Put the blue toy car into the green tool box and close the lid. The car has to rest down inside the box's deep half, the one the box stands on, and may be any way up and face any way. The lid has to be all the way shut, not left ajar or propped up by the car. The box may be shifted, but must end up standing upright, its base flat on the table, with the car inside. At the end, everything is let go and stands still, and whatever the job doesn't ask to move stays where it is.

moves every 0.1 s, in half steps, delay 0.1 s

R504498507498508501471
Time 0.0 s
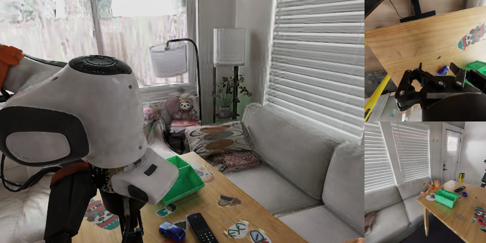C522 R476600347500598518472482594088e365495310

R508496514496516501471
R518494528495530503473
R527492540493540504484
R536490544490546503493
R541492547488550503500
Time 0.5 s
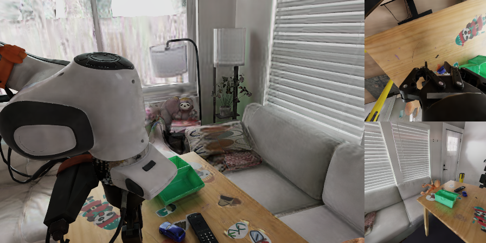C522 R476599351500599517486483598058e366495312

R543494545488552503500
R546494542486552504500
R547496537486552504500
R547496537486552504500
R547498537486552504500
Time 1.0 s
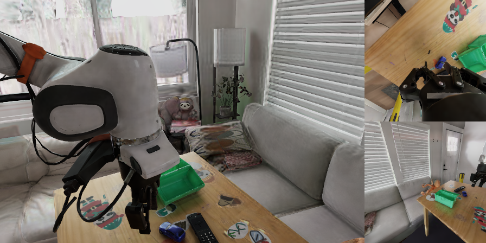C522 R481598360502599511517488598059e372495317

R545498536487552505500
R535498524489538505500
R530498519489534505500
R527498516489532505500
R525496516491530504500
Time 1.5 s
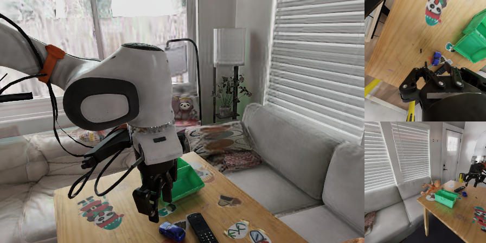C522 R486599368502600506543493590059e379495321

R521496511491524504500
R519496510491522504500
R517496508491520504500
R517496510493520504500
R514496507493516504500
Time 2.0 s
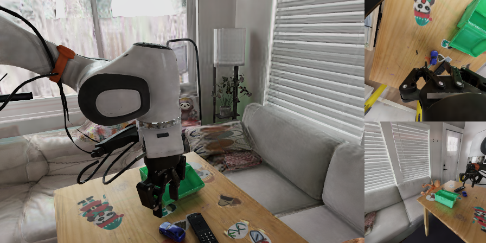C522 R489599371501600504555496583059e383496324

R514496505493516504500
R514496505493514504500
R511494503492512502500
R510494499494508502500
R508494498494504502500
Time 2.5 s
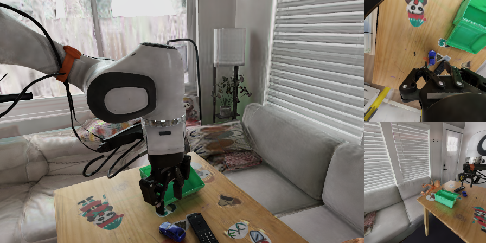C522 R490599373501600503561498579059e385496325

R505494497494502502500
R505494495494502502500
R503494495495502503500
R503494497
R505496497
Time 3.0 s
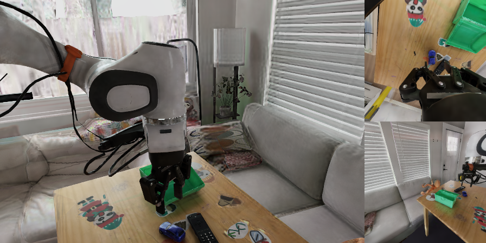C522 R490599373500600501562499579059e386496326

R504498499
hold
hold
hold
hold
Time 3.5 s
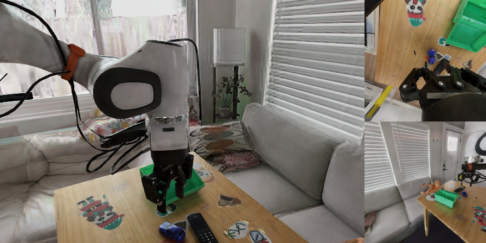C522 R491599373499600500562501578059e387497326

hold
R499514496
R499526496
R499550496501498498500
R499566496
R499560498501496498500
R499556498
R502548499503496495500
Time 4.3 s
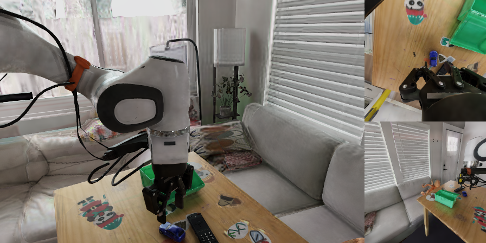C522 R491606372498600499562502578059e389497327

R504542499503496495500
R501538498503496495500
R501532498503496495500
R501528498503496495500
R501526498503496495500
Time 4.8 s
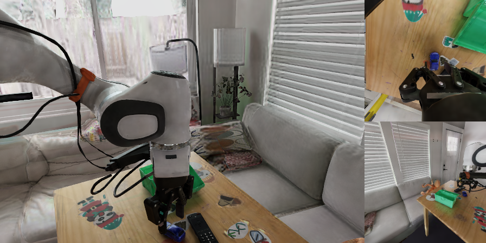C522 R491613372498600499562502578059e392498329

R501526498503496495500
R501526498503496495500
R501522498503496495500
R501516498503496495500
R501510498503496495500
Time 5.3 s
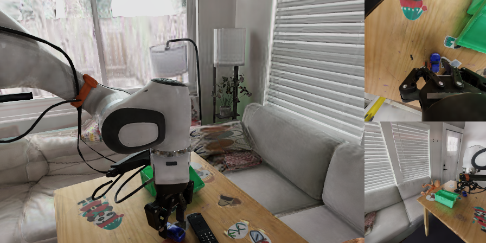C522 R491616372498600499562502578059e393499329

R501506498503496495500
R501506498503496495500
R499504496
R497502495
R497498497
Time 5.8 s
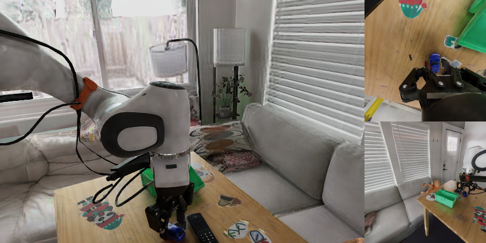C522 R491618372499600500561501579059e394499329

R497496497
R497494497
R498494499
R498496499
hold
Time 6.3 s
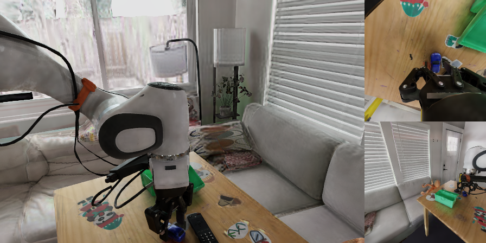C522 R491617372500600500561500579059e393499329

hold
hold
hold
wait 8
R501500502500500500460
R501500502500500500460
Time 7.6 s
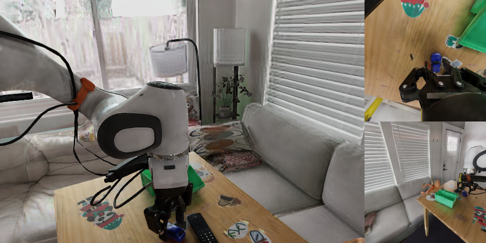C522 R491617372500600500561500579057e393498329

R501500502500500500460
R501500502500500500460
R501500502500500500464
R501500502500500500469
R500500500500502500469
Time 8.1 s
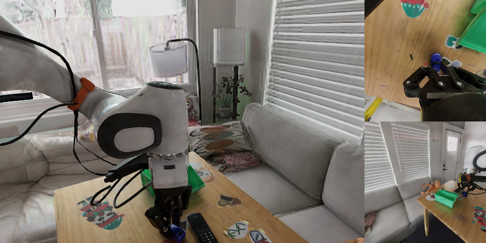C522 R491617372500600500561500580032e393498329

R500500500500502500469
hold
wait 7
R501476502
R501452502
R500416500500492500490
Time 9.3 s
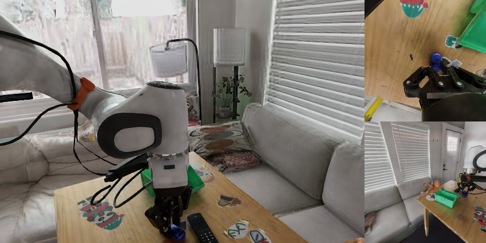C522 R491617372500600500561500579032e392498329

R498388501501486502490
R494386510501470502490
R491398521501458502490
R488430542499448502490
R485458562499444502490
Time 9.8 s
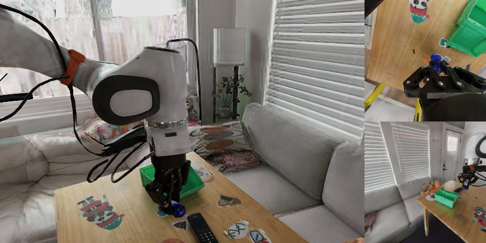C522 R491600374501600501551499586032e387497327

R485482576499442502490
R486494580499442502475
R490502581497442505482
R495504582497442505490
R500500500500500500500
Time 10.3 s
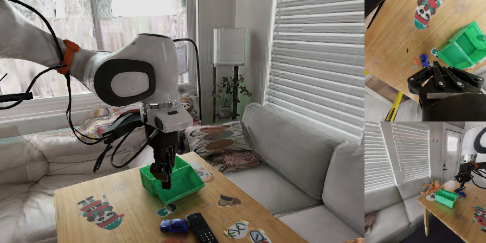C522 R487596388502600501520499598002e386497328

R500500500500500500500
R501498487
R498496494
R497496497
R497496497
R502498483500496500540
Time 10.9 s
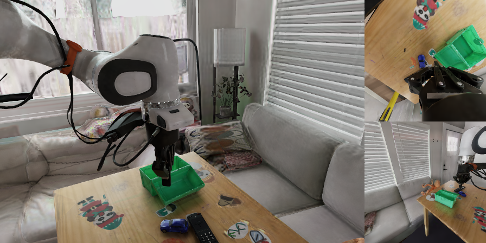C522 R488596390501600501518499598001e388497329

R505500472500494500540
R514506449500492500540
R519512429499492502540
R520524425499492502536
R518534427501490502528
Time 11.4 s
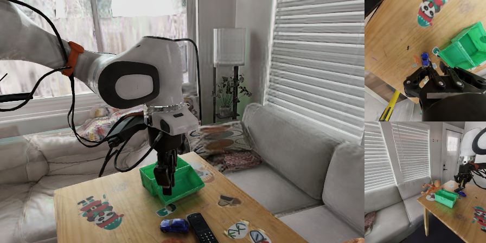C522 R490598383500600500517500599035e388497329

R512552451500492500519
R507564473500492500510
R504556491500494500500
R504554499
R506548500
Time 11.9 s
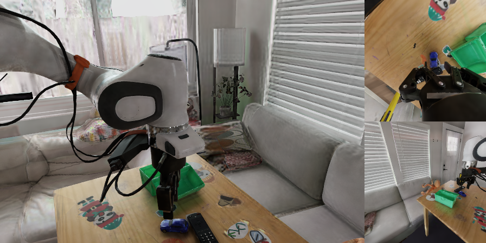C522 R491606376499600500515501599059e390497328

R508544500
R508540500
R508534500
R508530500
R508528498
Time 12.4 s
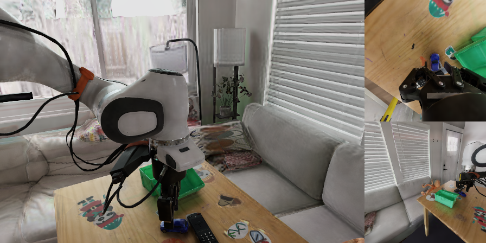C522 R491612376499600499515501599059e392498329

R508526498
R506526498
R508522498
R508516498
R508512498
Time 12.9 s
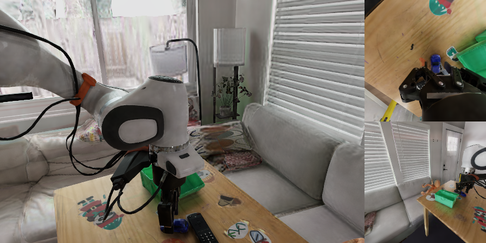C522 R490615376499600499515501599059e393499330

R508508498
R508508498
R506508498
R506506498
R502504499
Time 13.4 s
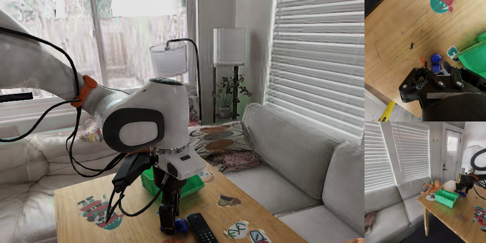C522 R491617376499600500513500599059e394499330

hold
hold
hold
hold
hold
hold
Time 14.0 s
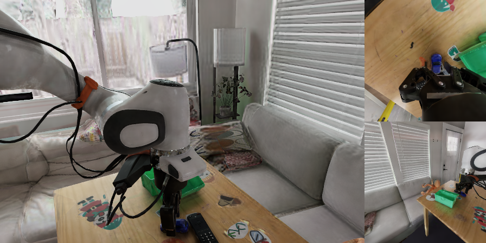C522 R491617376499600500512500599059e394499330

hold
hold
R500498500502500499460
R500498500502500499460
R500498500500500500460
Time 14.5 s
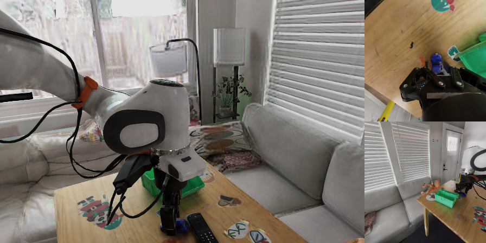C522 R492617376500600500513500599051e394499330

R498498501500500500460
R498498501500500500464
R498498501500500500469
R498498501500500500469
R498498501500500500469
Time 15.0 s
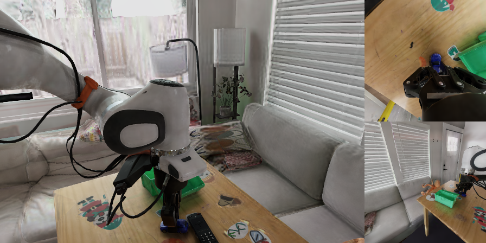C522 R492617376500600500513500599032e394499330

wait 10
R498476499
R498452499
R498410499500492500490
R498376501500486500490
R495386528498474501490
R492408556499464502490
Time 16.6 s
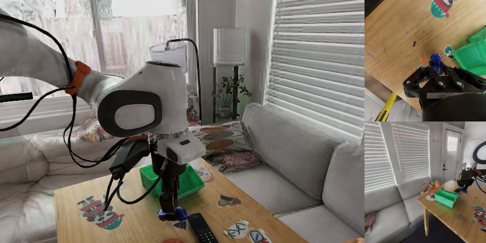C522 R491605376501600501509499600032e390497328

R490444565499466502490
R490478579497464503490
R491496585497462505490
R494506586497464505490
R497510592497464505490
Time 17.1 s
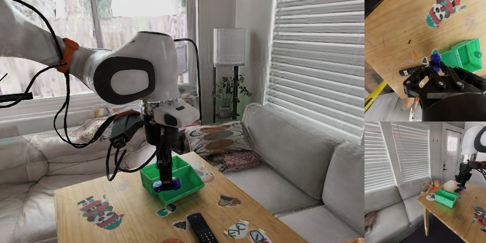C522 R487595388502600501486499599032e386497329

R500512595497462505490
R501512591497464503490
R502510595497462503490
R503510590497464503490
R503510584497466503490
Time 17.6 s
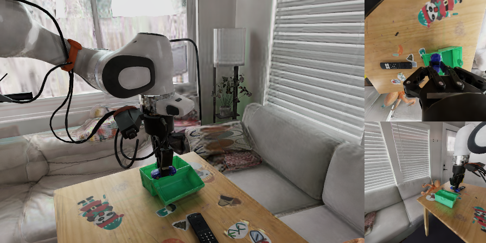C522 R484596405501600502464499593032e390498333

R508510564495474503490
R510510553495478503490
R512508546494482502490
R513508542494484502490
R512508536494486502490
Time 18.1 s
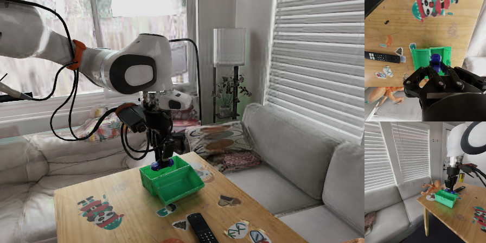C522 R482597416500600502450498587032e394500338

R512508532494486502490
R514508523494490500490
R514506521494490500490
R514506521494490500490
R512506522494490500490
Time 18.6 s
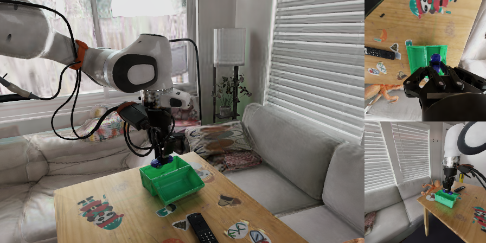C522 R482597420500600503445498584032e395501340

R513508519494492500490
R514508515494494500490
R515508511494496500490
R516508506494496500490
R516506504494496500490
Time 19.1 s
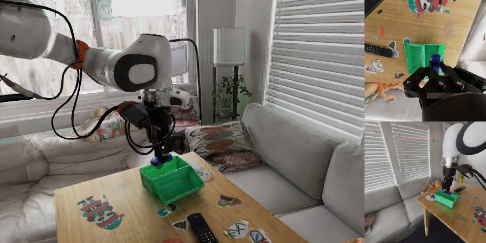C522 R481597422500600503442497582032e396502341

R516506504494496500490
R516506504494498500490
R516506504494498500490
R511506503
R509504502
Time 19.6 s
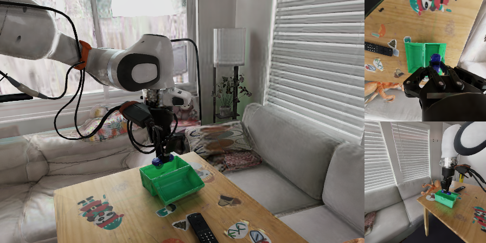C522 R482597423499600501441498581032e397503342

R504500499
hold
R499496496
R497498497
R497498497
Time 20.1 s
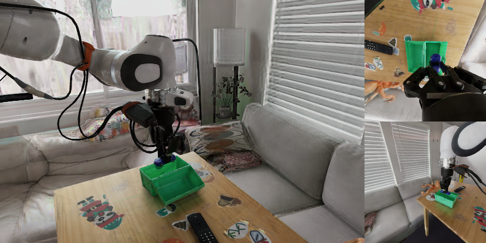C522 R484598423499600500441500580032e399504343

R497498497
R497498497
R497498497
R495498497
R495498497
R495498497
R497500497
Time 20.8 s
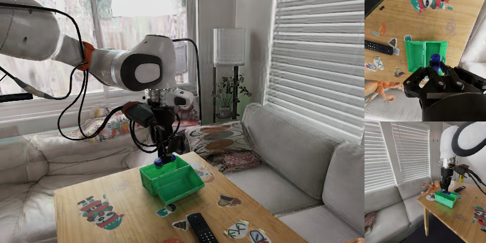C522 R484598423499600500441500581032e399503343

R497500497
R497502497
R497502497
hold
hold
hold
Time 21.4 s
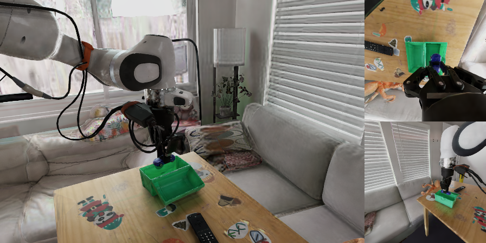C522 R483598423499600500441500581032e398503343

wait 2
R503514503
R505526505502502499490
R506544507
R508554508
R509556510
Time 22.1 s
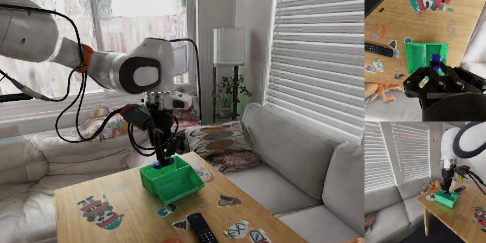C522 R482600422499600499442500581032e398503343

R509548512
R511540512
R511534512
R511530512
R511530512
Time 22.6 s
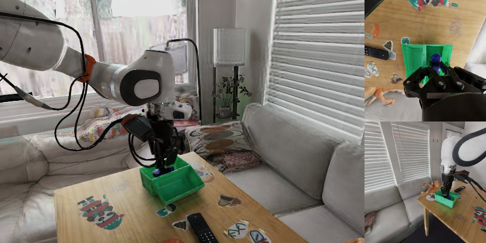C522 R482607422499600500442500581032e400504343

R512526513
R512528513
R512528513
R511524512
R511520512
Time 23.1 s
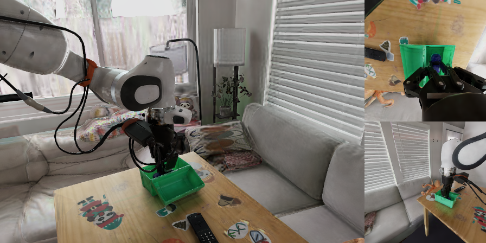C522 R482610422499600500442499581032e400505344

R511514512
R513512511
R513510511
R511510510
R508508508
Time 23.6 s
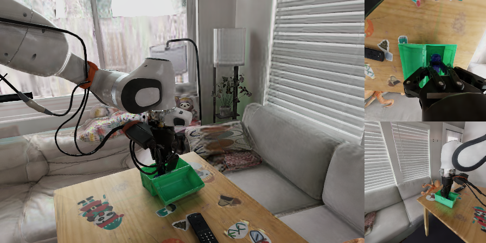C522 R483612422499600500442499581032e401505344

R506502507
R505498505
R505496505
R503496503
hold
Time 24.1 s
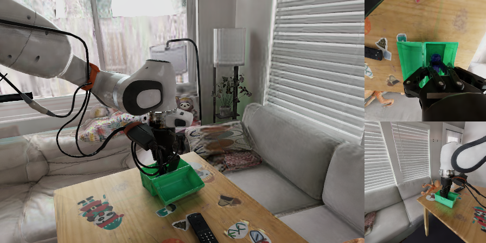C522 R484613423500600501442499581032e402505345

hold
hold
hold
hold
hold
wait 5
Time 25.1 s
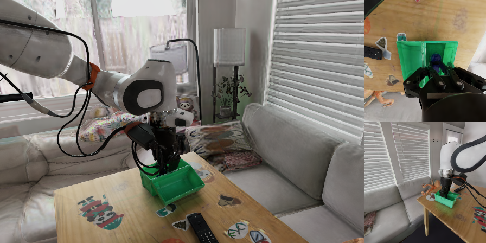C522 R484613423500600501442499581032e402506345

hold
R499500498500502500514
R499500498500502500505
R499500498500500500505
hold
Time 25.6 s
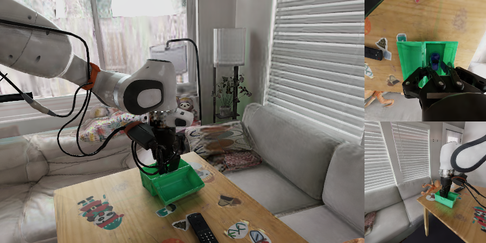C522 R484613423499600500442499582038e402506345

hold
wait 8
R500478500
R500458500
R498436501502506506500
R498424501505514513500
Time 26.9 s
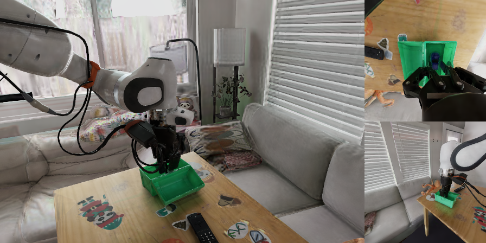C522 R484610423499600500442500582036e402505345

R497430503510524522500
R495442505516532531500
R495456503518536537500
R498464501520538538500
R499470498521540540500
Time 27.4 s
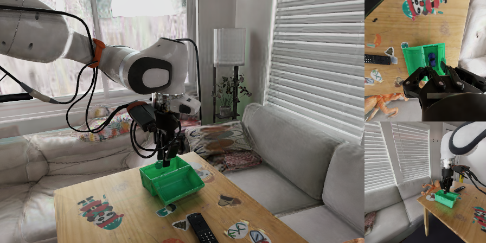C522 R482599421486599505455489589036e402505343

R501476496521540540500
R500484492519540541500
R499488490519540541500
R499492488519542541500
R501494487519542541500
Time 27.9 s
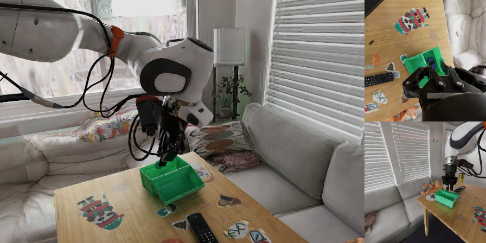C522 R481595417466592520482472594036e405506340

R500498485519542541500
R500502484519542541500
R497506482519542541500
R495510481519542541500
R495510481519542541500
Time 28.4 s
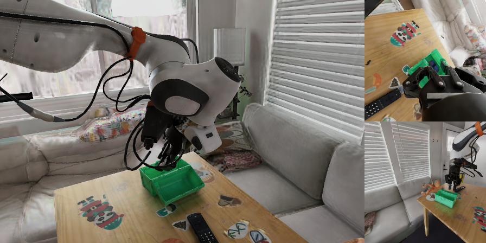C522 R481595412453581536508463593036e409507337

R495510481519544541500
R495510481519544541500
R495510481519544541500
R497512480519544541500
R497512480519544541500
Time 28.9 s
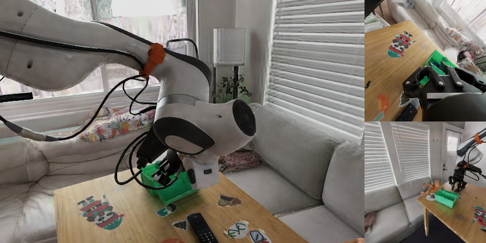C522 R480598407447562557541460582036e412507333

R499512480519544541500
R499512480517542541500
R501506487512532530500
R503506489511530528500
R504502493511530526500
